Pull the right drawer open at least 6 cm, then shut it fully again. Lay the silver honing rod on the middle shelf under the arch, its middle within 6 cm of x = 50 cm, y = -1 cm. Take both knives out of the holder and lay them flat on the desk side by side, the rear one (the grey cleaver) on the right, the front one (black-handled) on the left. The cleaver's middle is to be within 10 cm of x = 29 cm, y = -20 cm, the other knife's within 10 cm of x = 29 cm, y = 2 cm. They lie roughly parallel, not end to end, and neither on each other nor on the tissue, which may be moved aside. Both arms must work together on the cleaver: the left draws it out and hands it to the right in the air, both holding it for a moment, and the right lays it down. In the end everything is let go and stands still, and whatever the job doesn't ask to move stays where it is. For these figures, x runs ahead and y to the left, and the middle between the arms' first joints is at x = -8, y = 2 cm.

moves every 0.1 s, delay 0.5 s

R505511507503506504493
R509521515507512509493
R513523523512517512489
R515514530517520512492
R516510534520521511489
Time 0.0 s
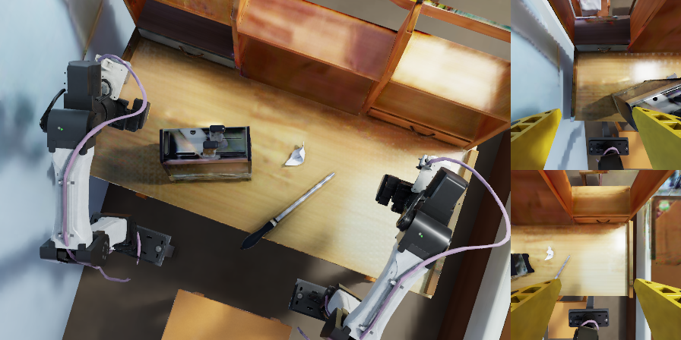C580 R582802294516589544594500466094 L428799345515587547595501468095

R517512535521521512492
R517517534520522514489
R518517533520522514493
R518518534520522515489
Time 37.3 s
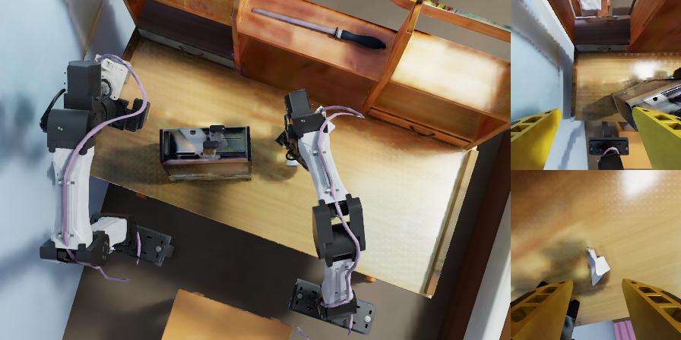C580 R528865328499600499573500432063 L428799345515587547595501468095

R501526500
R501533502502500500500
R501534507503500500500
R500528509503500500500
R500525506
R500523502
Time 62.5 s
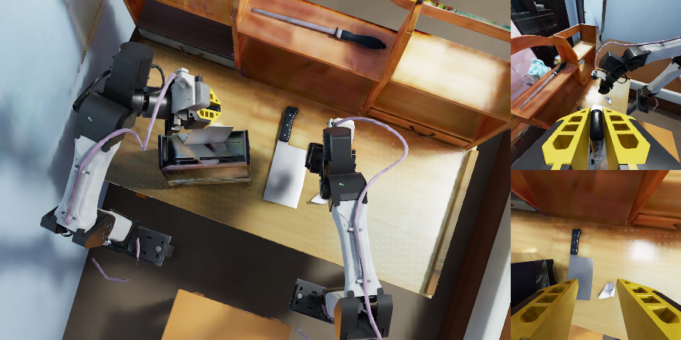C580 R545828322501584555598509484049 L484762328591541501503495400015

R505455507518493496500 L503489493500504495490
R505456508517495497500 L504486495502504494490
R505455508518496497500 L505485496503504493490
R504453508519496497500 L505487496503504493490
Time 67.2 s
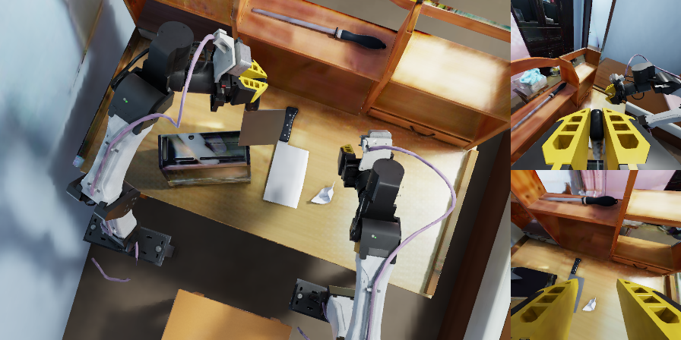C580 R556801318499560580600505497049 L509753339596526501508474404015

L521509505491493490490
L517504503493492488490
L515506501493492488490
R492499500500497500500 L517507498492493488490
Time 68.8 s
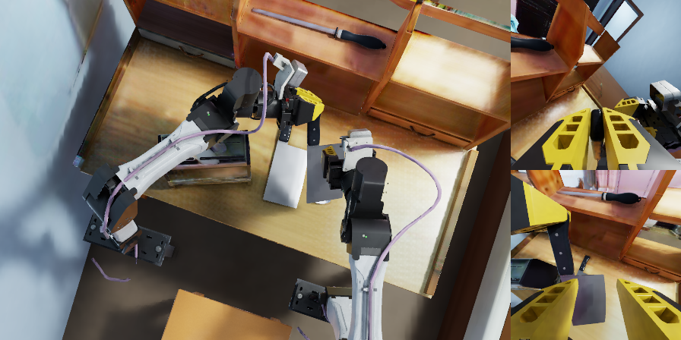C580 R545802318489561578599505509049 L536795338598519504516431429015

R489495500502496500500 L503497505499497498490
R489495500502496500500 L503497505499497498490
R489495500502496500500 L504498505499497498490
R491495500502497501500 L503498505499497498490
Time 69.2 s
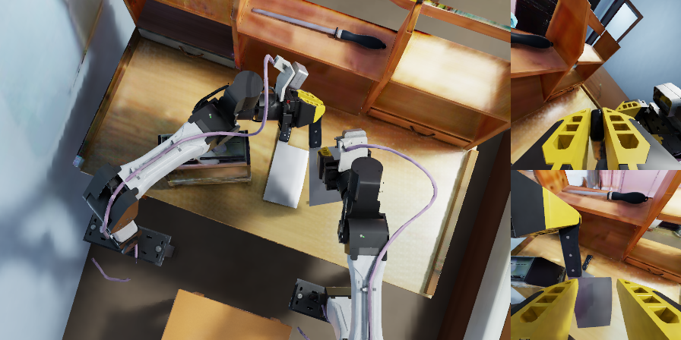C580 R543802317487561578599505512049 L537796338598519504516430430015

R494495501 L503498506499497498490
R497495501 L503497506499497497490
R497495501 L503496506500497497490
R497495501 L503496506500498497490
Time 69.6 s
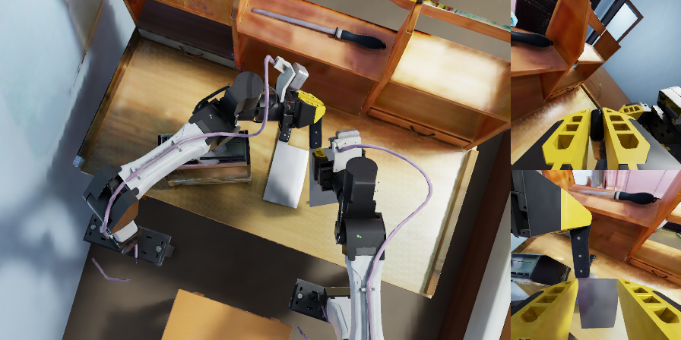C580 R540802317484561577599505516049 L537796337598519504516430430015

R497495501 L503495506500498498490
R497495501 L502496506
R497495501 L502497505
R497495501 L502497504
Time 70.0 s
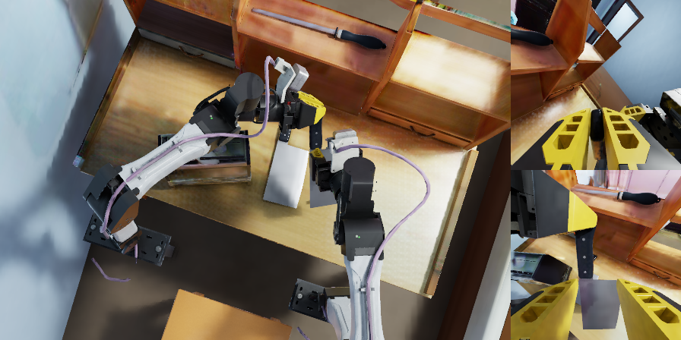C580 R539802317484561577599505516049 L537797337598519504516430431015

R498496501 L501497503
R499496501 L501495502
R500497500 L500494501
R500498500 L500494500
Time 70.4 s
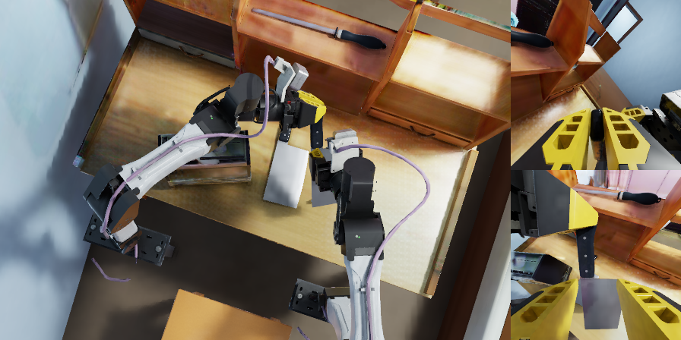C580 R539802317483561577598505517049 L537796338598518505516429431015

L500497500
hold
hold
hold
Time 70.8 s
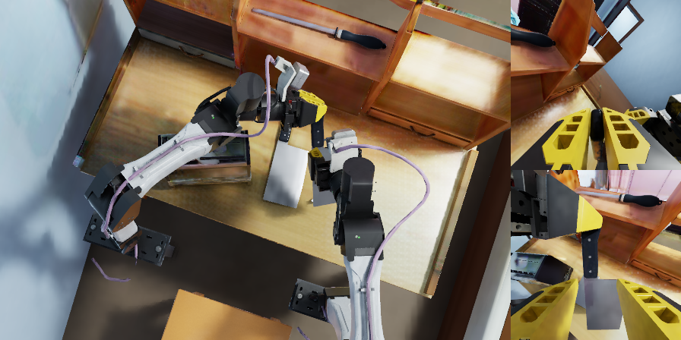C580 R538801317483560578598506518049 L538796339598518506517429431015

R496507506
R494513511
R492519514500501500500
R497520512
R499520512499503500500
R501517512499503500500
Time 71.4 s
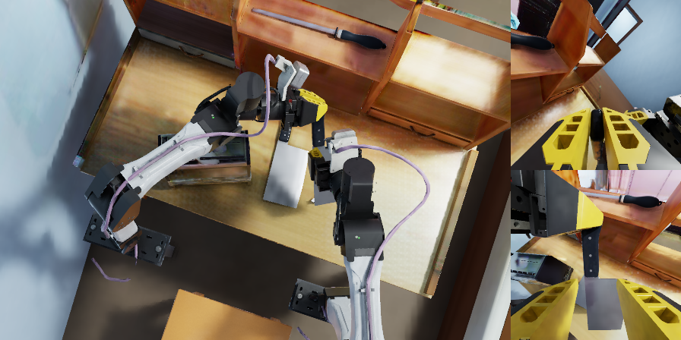C580 R538801317482560578598506518049 L538796339598517506516429431015

R500517512
R499517511
R500518510498502500500
R500518509498503500500
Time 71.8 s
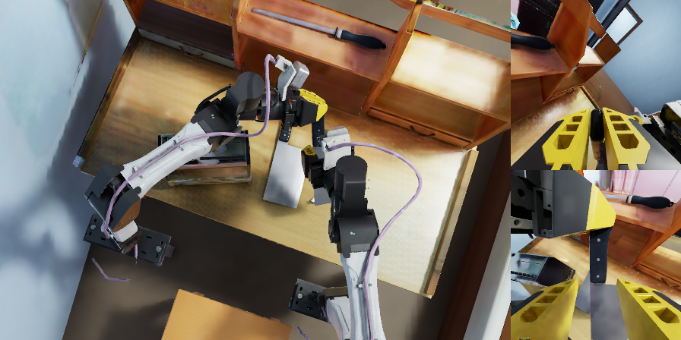C580 R535804320480558579598506520049 L538796339598517506516429431015

R500518508498503500500
R500517507498503500500
R502515506498502500500
R503513505498502499500
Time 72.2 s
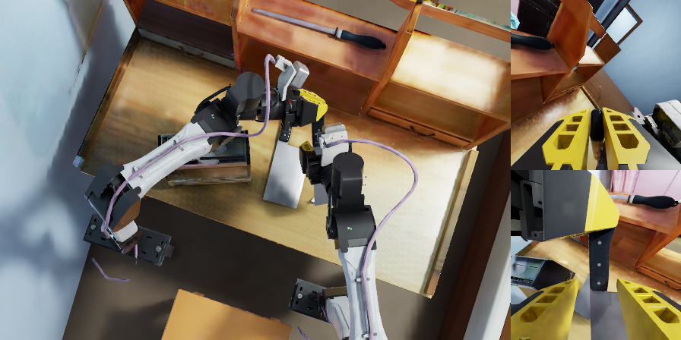C580 R534806323480557580598507520049 L538796339598517506516429431015

R503512504497502499500
R504512503497503499500
R504513503497503499500
R504512502497502499500
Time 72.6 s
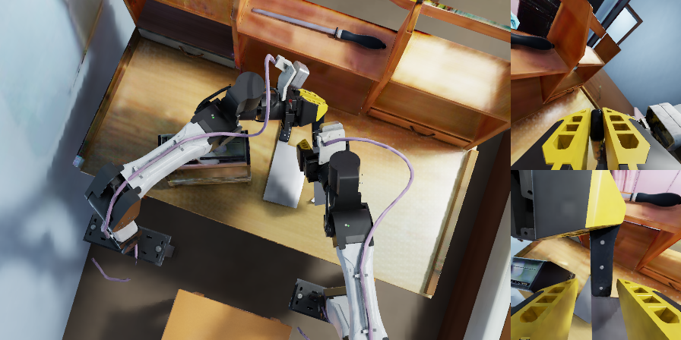C580 R533808324479556580598507520049 L538796339598517506516429431015

R503512502497502499500
R502508501
R502503500
hold
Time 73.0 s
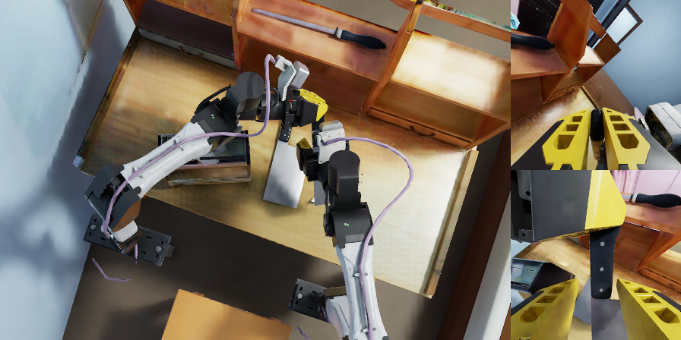C580 R533808324480556580598507520049 L538796339598517506516429431015

hold
hold
R500500500500500500460
R500500500500500500460
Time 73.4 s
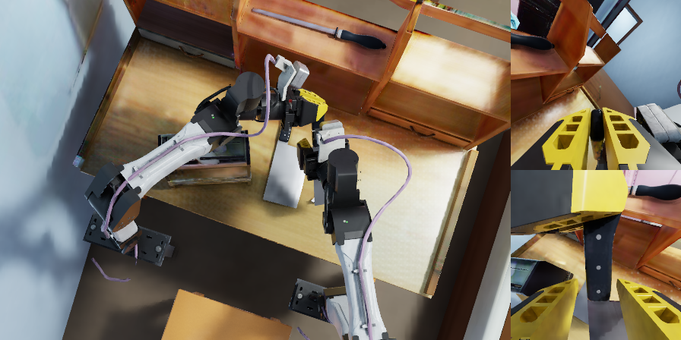C580 R533811325481558579598507518049 L538796339598517506516429431015

R500500500500500500470
R500500500500500500472
R500500500500499500472
R499500500500499500472
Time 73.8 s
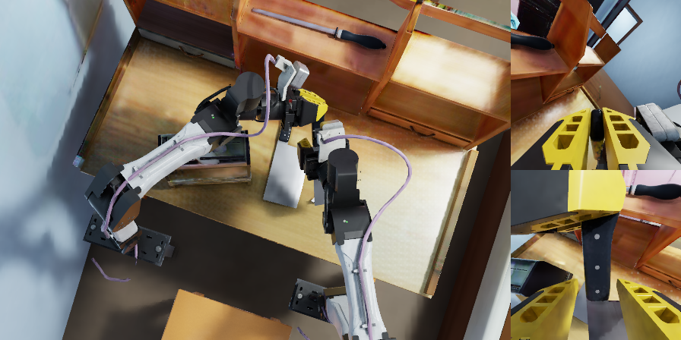C580 R534811325482558579598507518030 L538796339598517506516429431015

hold
hold
hold
hold
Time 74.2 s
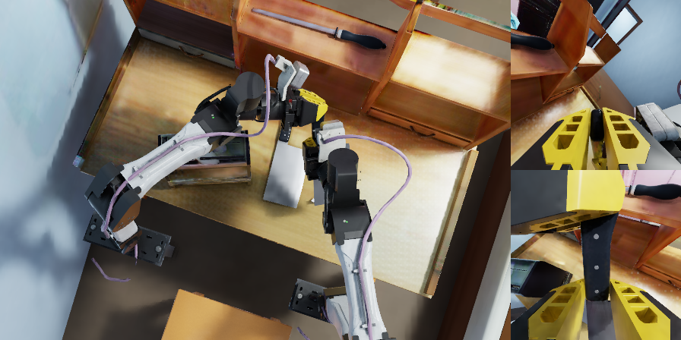C580 R534811325482558579598506518028 L538796339598517506516429431015

L500500500500500500517
L500500500500500500517
L500500500500500500515
R500496501 L499505500
R500496500 L499506500
R500496500 L499506500
R499496500 L484503499
R499496500 L470501498
R499496501 L463500496
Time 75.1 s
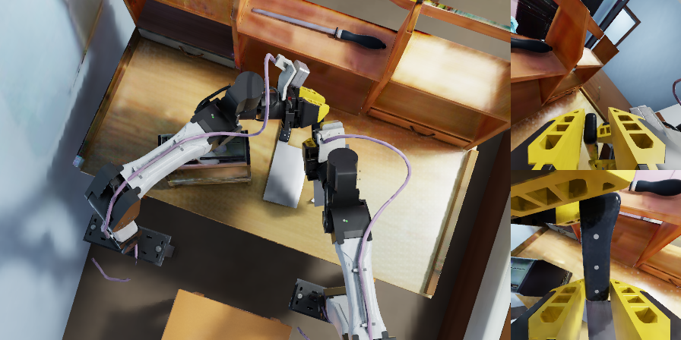C580 R534812325482559579598507517028 L538794339599516505515430430031

R500495501 L457498497504499503508
R500495501 L456502496508499506508
R500495501 L468512497505499508500
R509502500498502501490 L470520498509498512512
R518509499495503501490 L470526498513498515511
R528518497490505501490 L467530499515497516517
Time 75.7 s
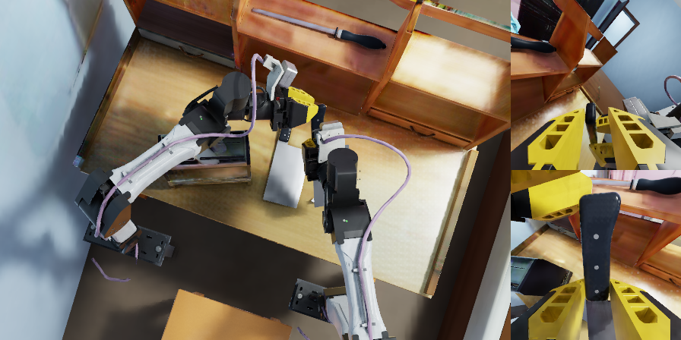C580 R534812324482560578598507518028 L529790338599513506514431429034

R535525496486506501490 L466527500515496516512
R535530495484505502490 L469525501515496515507
R522520495488503502490 L478526502509496513500
R520516495489502502490 L478528503509496513512
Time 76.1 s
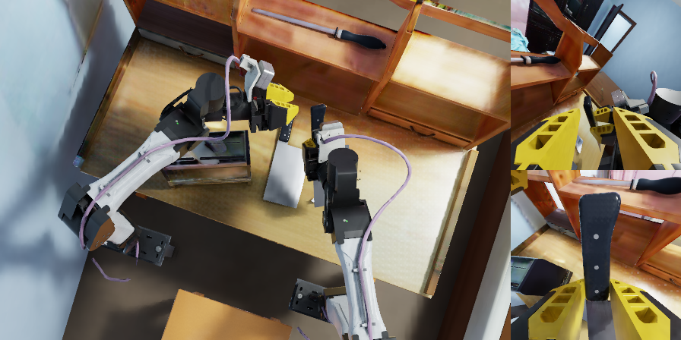C580 R535812324482560578598508517028 L519787337598515509517441421049

R522514495490502502490 L477528504509495514512
R529518496487503502490 L472527504511495515507
R524514496490503501490 L478524503508496512500
R521517495489502502490 L476524502509496512512
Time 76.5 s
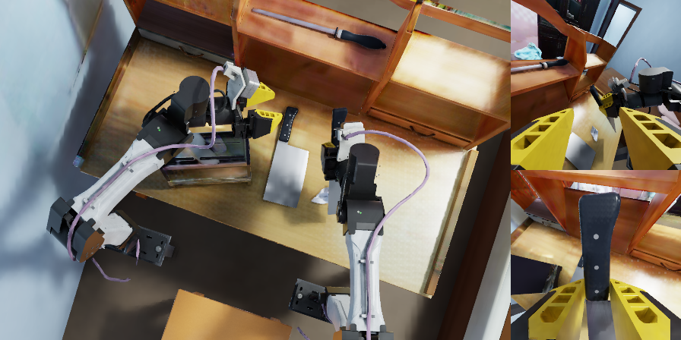C580 R548822323489571569599510506028 L511786336597519515522457412060

R521519494488502503490 L475526502510495513511
R525523495486503503490 L472527502511495515506
R526531497483505503490 L469524502513495515512
R521535497482506503490 L468524502513495515512
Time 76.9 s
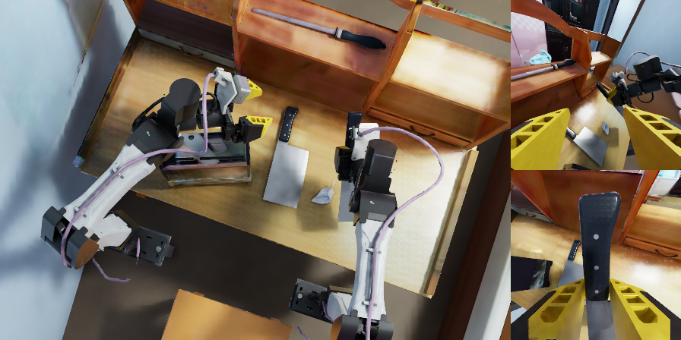C580 R557828322491578562599512499028 L505786336595523520527470408072

R517534497483505503490 L470527502512495515507
R514537497483506502490 L479528503507496513500
R513538498483507502490 L488527503502497511500
R510541499483508502490 L493527504498497509500
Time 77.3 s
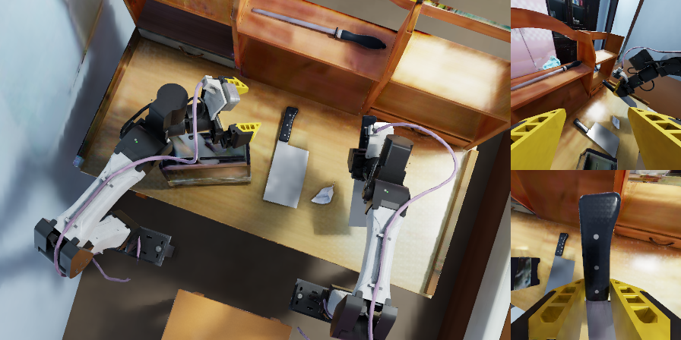C580 R565836322492585552599513493028 L498786336593525527531485406088

R508543500483508502490 L494527504496497508500
R506543501484509501490 L495526503495497507500
R504536503486508501490 L495526503495498507500
R501531503490507500490 L495521502495498506500
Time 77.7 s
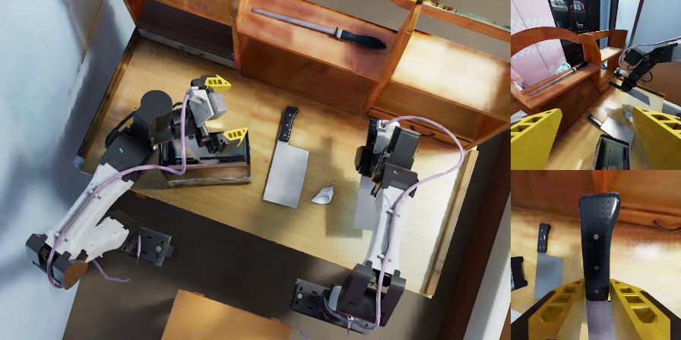C580 R569848323492592539598514488028 L492786336591526533534501406094

R496526503493505500490 L497513502497499504500
R493523502494503500490 L499507501
R493519498494503501490 L500504501
R494519494494503501490 L501502501
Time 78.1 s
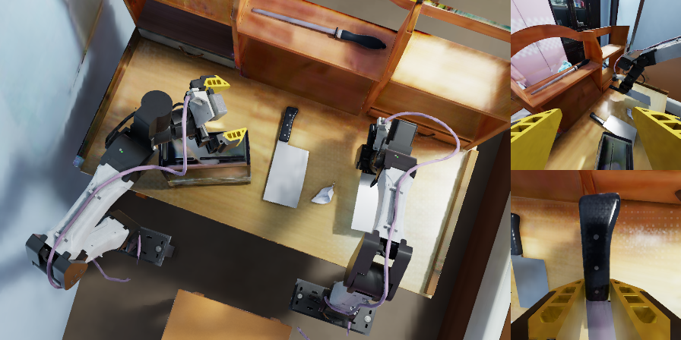C580 R572863324492596525597514479028 L491790336589530533535501406094

R494518492494503501490
R493519491494502501490
R492521490492502501490
R492521488492502501490
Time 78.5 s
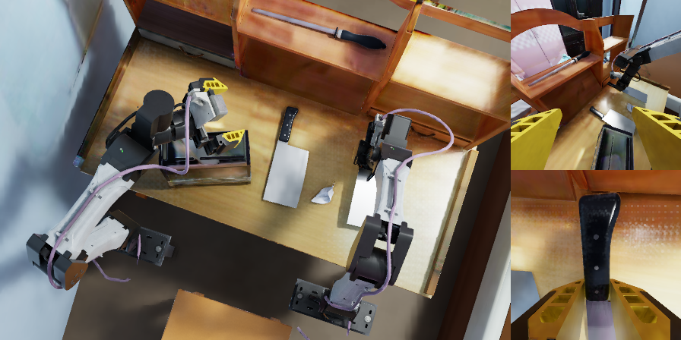C580 R571869327493597524596513477028 L490793336588534534536500407094

R493520488492502501490
R493519488492502501490
R494518488492502501490
R495516487492502501490
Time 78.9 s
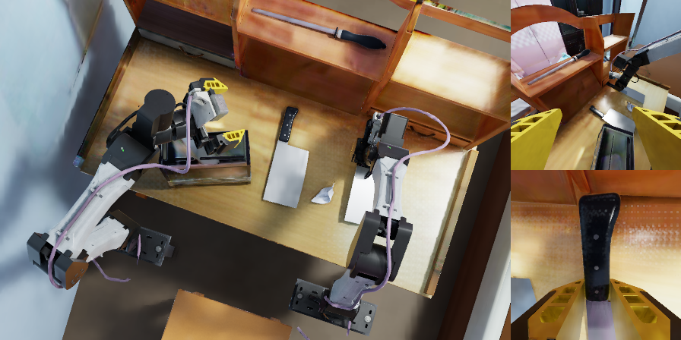C580 R570871329493596526596513477028 L490793336588534533536500407094

R495514486492502501490
R495513486493502502490
R495513486493502502490
R495513486493502502490
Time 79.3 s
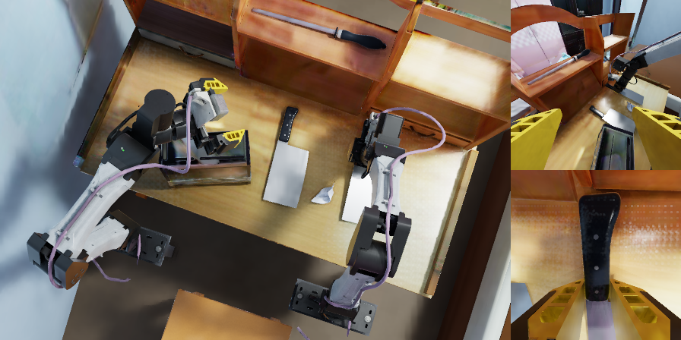C580 R569874330494597525596512476028 L490793336588534533536500407094

R495512486493502502490
R495511487493501502490
R496508490494501501490
R498504492496500501490
